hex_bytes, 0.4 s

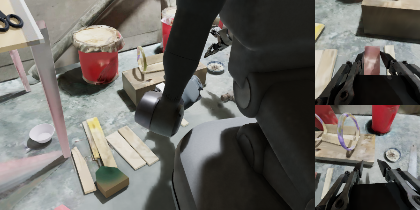R 254 733 1278, -38 79 48, 79 0 62, 44. L -2 862 1028, -39 77 51, 79 -1 62, 46. Camera 921, 0 64 77, 100 0 0

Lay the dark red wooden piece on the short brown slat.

8008008008008008008E2788A467DA85C7FF7B4FE0
